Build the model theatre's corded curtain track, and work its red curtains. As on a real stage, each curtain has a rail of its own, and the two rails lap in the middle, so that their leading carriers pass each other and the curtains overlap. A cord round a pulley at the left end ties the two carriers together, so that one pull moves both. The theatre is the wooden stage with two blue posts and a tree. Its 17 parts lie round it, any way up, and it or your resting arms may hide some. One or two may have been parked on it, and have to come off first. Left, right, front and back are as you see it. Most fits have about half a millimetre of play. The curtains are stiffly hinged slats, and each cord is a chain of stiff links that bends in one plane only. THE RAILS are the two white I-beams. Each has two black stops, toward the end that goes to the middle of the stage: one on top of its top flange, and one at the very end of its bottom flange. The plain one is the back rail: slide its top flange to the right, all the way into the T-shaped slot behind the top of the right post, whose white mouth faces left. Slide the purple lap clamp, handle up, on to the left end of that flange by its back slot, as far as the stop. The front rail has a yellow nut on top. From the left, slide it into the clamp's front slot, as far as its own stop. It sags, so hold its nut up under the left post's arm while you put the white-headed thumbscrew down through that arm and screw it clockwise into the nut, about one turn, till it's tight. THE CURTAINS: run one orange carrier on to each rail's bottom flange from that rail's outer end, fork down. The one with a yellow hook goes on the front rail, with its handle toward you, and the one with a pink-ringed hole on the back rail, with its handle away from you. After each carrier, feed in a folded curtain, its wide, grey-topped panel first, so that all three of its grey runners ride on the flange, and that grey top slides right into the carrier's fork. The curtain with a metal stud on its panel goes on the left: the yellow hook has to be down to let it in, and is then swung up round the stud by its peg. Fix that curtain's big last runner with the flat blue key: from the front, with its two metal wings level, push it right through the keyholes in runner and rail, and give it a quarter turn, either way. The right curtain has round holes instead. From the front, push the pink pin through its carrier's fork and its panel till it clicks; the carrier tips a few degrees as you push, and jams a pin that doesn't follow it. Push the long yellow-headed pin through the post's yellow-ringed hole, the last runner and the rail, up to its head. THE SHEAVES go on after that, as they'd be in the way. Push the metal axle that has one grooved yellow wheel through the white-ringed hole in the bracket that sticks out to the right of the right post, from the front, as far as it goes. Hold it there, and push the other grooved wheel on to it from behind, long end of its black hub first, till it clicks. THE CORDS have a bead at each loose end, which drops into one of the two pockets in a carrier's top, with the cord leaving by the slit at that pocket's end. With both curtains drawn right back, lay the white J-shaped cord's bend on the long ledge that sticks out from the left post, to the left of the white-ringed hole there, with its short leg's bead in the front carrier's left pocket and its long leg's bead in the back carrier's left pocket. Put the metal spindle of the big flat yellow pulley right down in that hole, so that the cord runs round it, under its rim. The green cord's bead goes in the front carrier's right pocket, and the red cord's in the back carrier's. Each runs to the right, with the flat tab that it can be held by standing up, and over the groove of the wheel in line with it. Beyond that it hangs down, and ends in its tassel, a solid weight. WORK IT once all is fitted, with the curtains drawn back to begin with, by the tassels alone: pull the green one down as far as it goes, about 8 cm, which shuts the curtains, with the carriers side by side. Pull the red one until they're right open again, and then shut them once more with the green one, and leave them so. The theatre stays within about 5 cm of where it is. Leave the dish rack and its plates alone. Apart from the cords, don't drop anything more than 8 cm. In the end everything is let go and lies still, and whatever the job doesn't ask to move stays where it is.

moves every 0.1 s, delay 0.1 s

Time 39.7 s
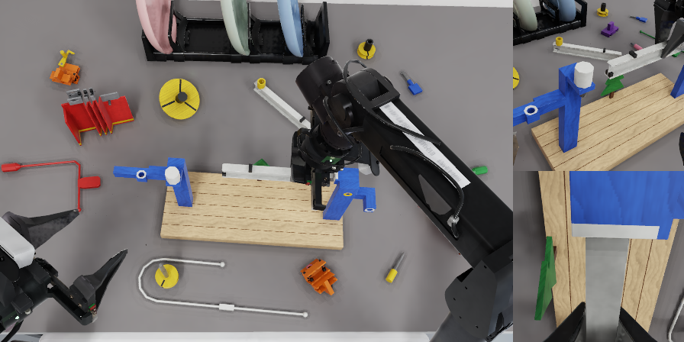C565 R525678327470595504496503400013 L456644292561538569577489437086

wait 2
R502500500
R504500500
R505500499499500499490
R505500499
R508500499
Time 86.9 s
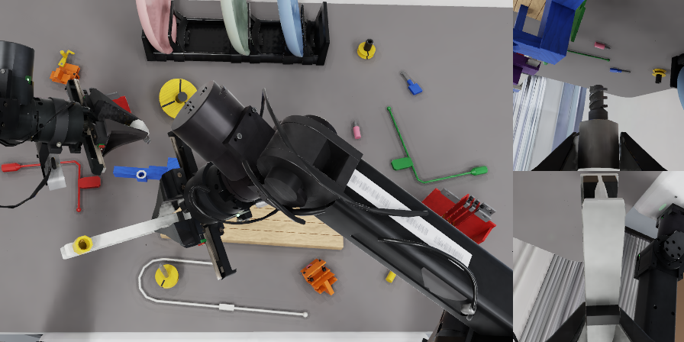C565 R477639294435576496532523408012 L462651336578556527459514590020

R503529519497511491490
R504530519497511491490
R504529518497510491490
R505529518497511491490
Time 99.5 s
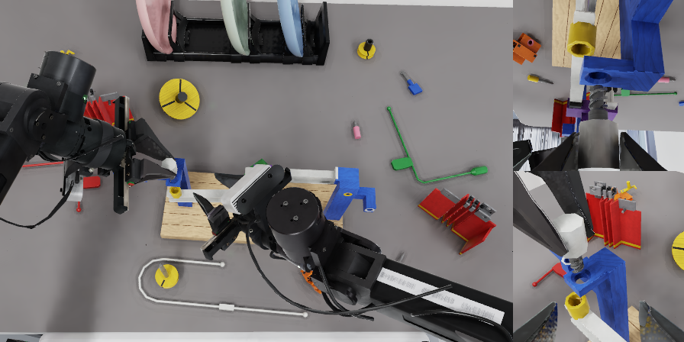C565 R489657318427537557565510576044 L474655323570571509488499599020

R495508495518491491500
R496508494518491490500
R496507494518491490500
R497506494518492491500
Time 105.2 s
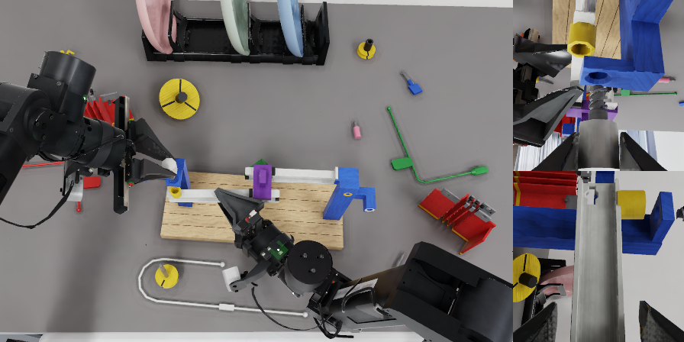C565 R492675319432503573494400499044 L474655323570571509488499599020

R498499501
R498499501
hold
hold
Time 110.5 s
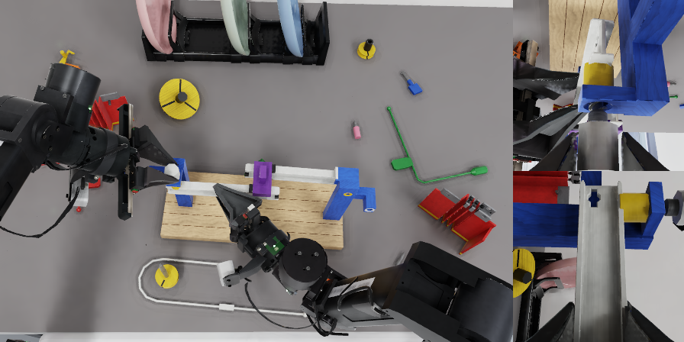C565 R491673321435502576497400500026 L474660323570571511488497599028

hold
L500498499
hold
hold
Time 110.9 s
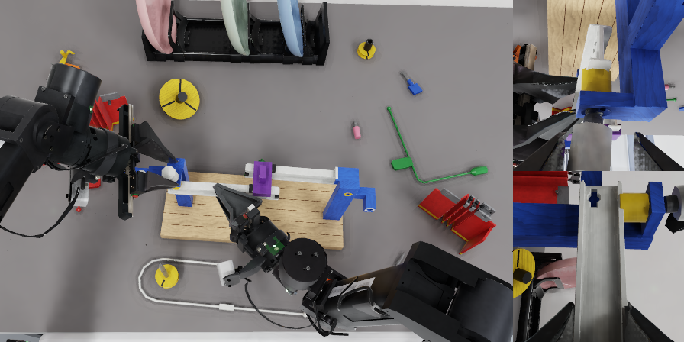C565 R491673321435502576497400500026 L474660323569571511488497599035

L500499499500502507500
L499500499500504514500
L498502499500504519500
L495504498500504521500
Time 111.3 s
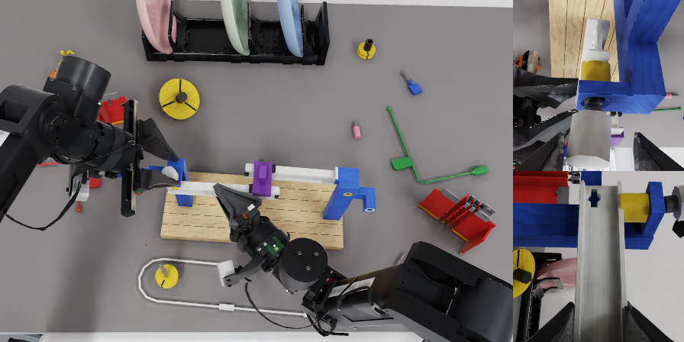C565 R491673321435502576497400500026 L475659323562578509491496600035

L495504498500504521500
L494504499500505521500
L494504499500505521500
L494504499500505521500
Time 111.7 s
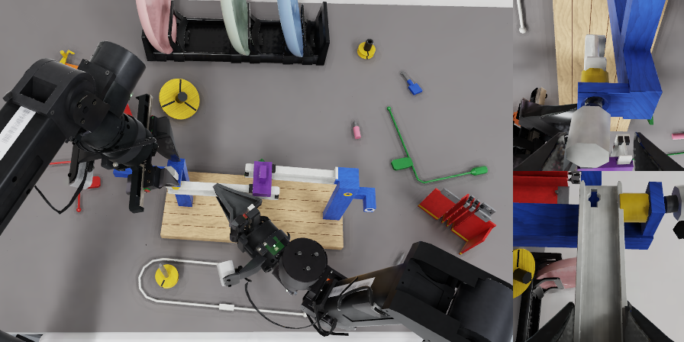C565 R491673321435502576497400500026 L476658323542591506499494600035

L494504498500504521500
L493504498500504522500
L493503498500504522500
L492503499500504522500
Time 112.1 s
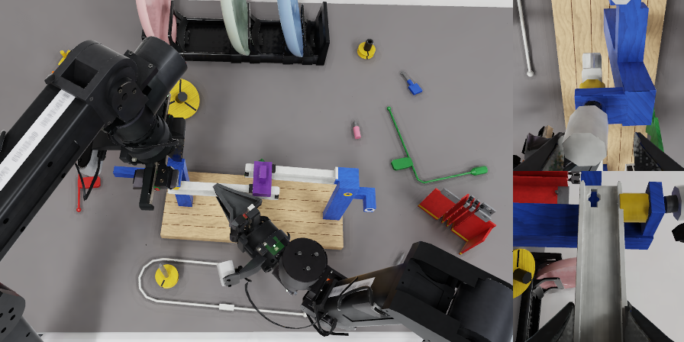C565 R491673321435502576497400500026 L476658323519598505508493599035

L492502499498485514500
L493502499497466506500
L495501499497454501500
L496501500498452500500
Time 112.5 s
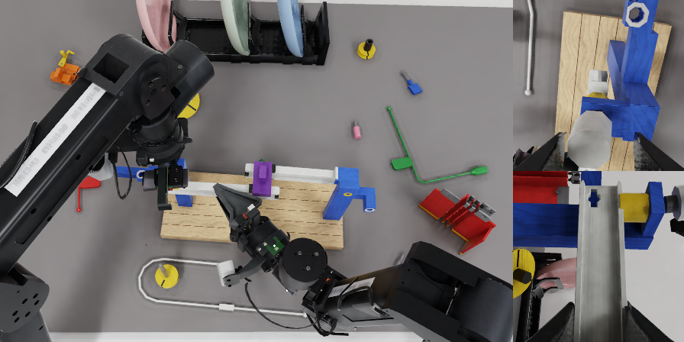C565 R491673321435502576497400500026 L475659323505600505486496599035

L496501500498451500500
L496501499498451500500
L497501499498469500500
L498501499499486501500
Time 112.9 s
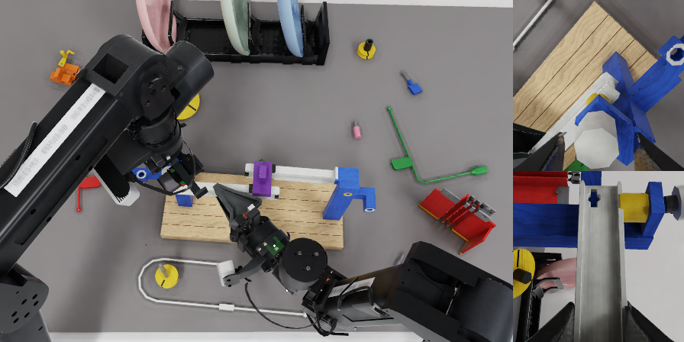C565 R491673321435502576497400500026 L475659323503600505435499576035

L498501499499496501500
L498501499
L498501499
L498501499
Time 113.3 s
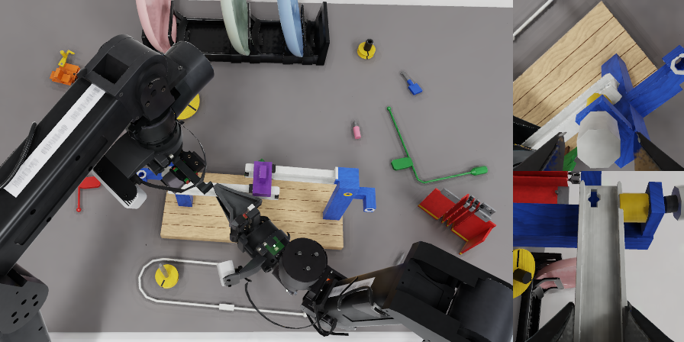C565 R491673321435502576497400500026 L474659323503600504429499571035

L498501499
L498501499
hold
hold
L500500500500500500465
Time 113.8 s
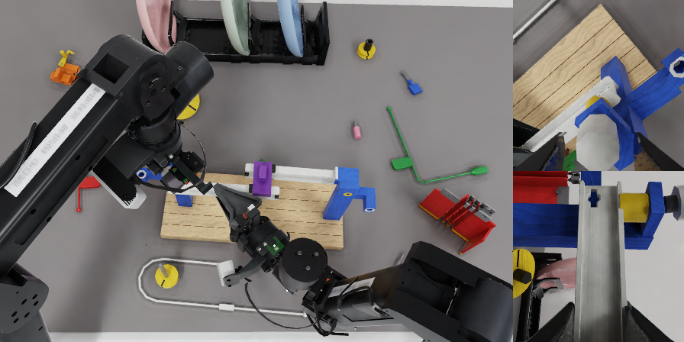C565 R491673321435502576497400500026 L474659323502600504429499571035

L500500500500500500465
L500500500500500500479
L500500500500500500482
L500500500500500500482
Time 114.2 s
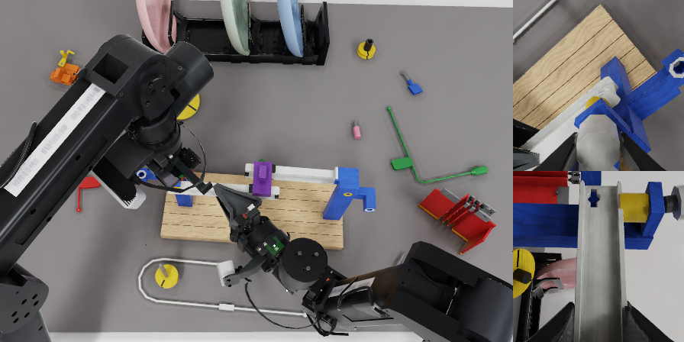C565 R491673321435502576498400500026 L474659323502600504429499570019

L500500500500500500482
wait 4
L500501500501523501490
L500501500502546502490
L500501500502560503490
L500502500502563503490
L499502500502564503490
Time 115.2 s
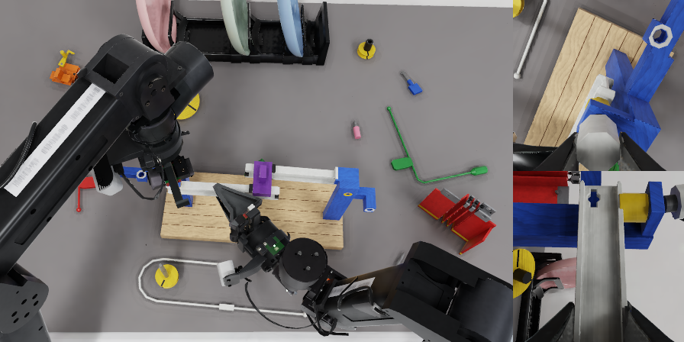C565 R491673321435502576498400500026 L475659323503600504474497597019

L499502501502564503490
L499502501503565503490
L500502501503565503490
L500502502503565504490
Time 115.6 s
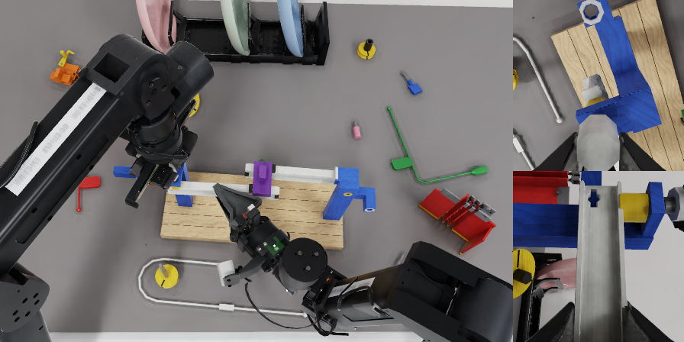C565 R491673321435502576497400500026 L475659323505600503550495586019

L500502502503565504490
L500502502503565503490
L500502503503565503490
L501502503503565503490
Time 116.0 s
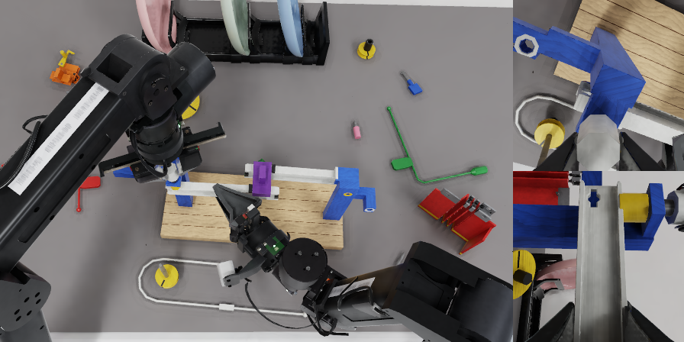C565 R491673321435502576497400500026 L476659322505600501597495524019

L501502503503565503490
L501503503503565502490
L501503503503565502490
L502502503503565502490
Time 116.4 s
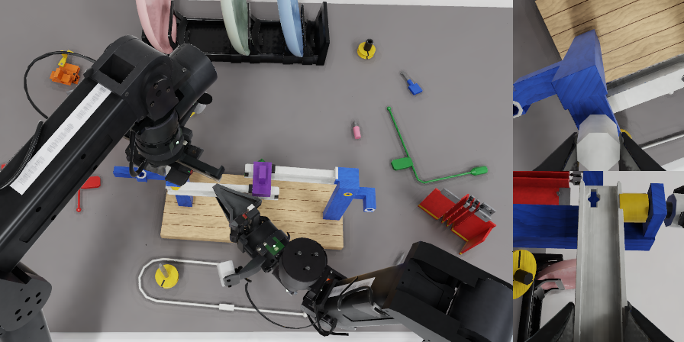C565 R491673321435502576497400500026 L476660321503600500585497448019

L502502503503565502490
L503502503503565502490
L503502502503565502490
L503503502503565502490
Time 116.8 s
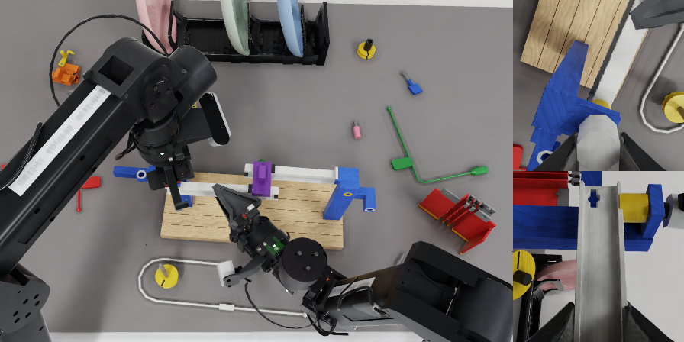C565 R491673321435502576498400500026 L475660321502600500523500403019

L503503502503565502490
L503503501502565502490
L503503501502565502490
L503503500502566502490
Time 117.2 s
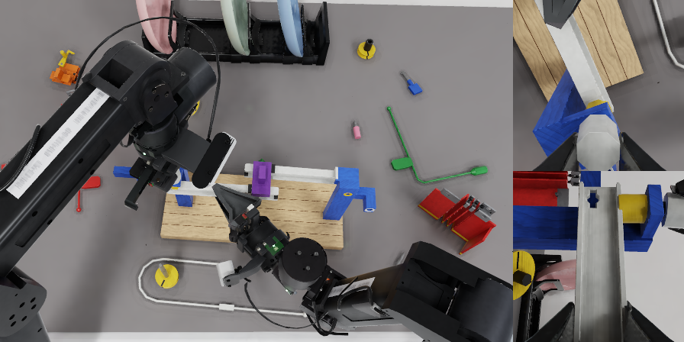C565 R491673321435502576498400500026 L474661321501600502447502415019

L503503500502567502490
L503503499501567503490
L502502499501567503490
L502503499501566503490
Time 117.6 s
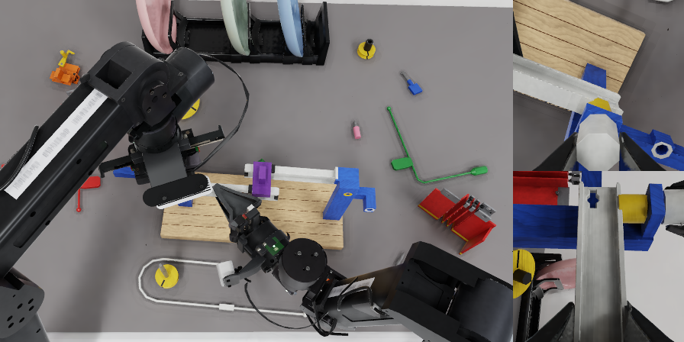C565 R491673321435502576497400500026 L474661322501600504402502479019

L501503498501566503490
L501503498501544502490
L500503498500520501490
L500503498499507501490
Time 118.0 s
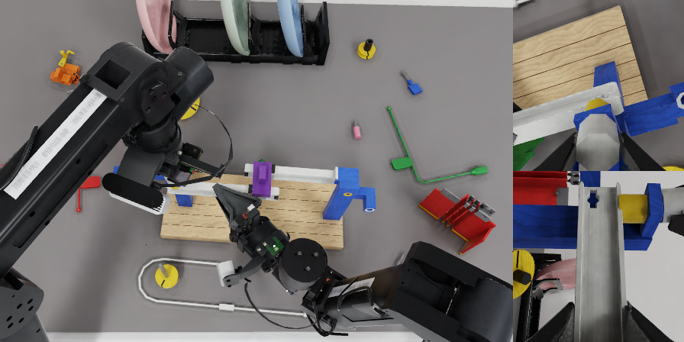C565 R491673321435502576498400500026 L474661323502600505409500541019

L500502498499503501490
L500502498
L500503498
L500502498
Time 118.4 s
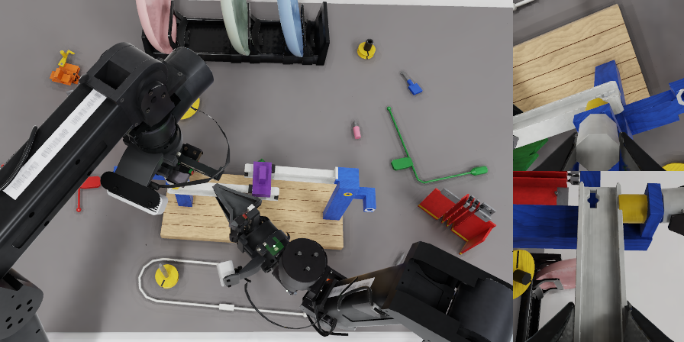C565 R491673321435502576498400500026 L474661323502600505410500543019

L500502498
L499502498
L499502498
L499502498
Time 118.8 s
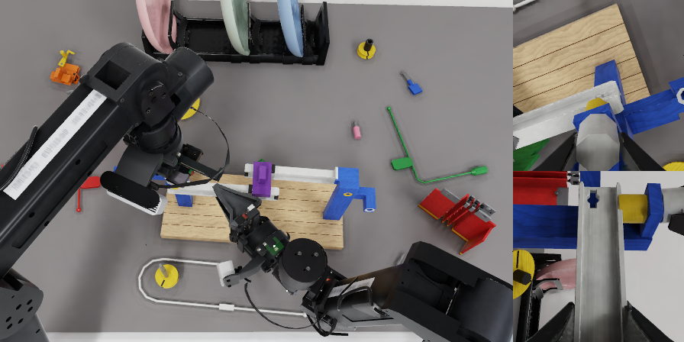C565 R491673321435502576498400500026 L474661323502600506410499544019

L500502498
L499502499
L499502498498500501518
L499502498499500501518
L499501499499500500514
L502496503
L502496503
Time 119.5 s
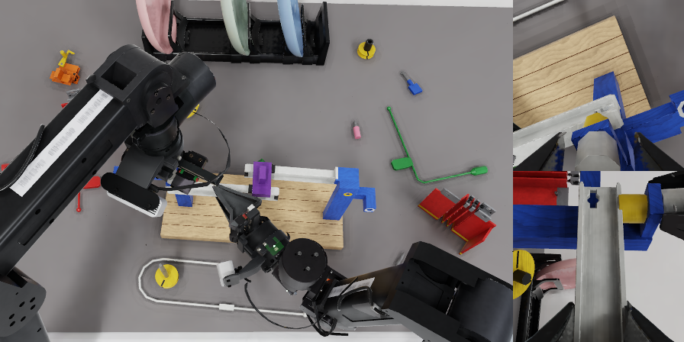C565 R491673321435502576498400500026 L473663322500600502411499545035

L502496502
L501497501
L501498501
L501497501
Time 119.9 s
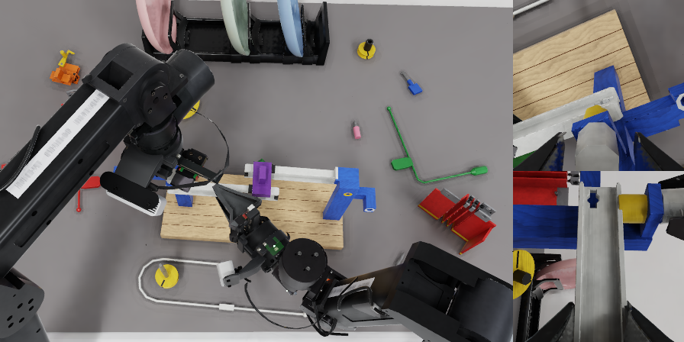C565 R491673321435502576498400500026 L474662322501600504411499545035

L501498500499478499500
L499500499497456499500
L499502498497442498500
L500502498497439498500
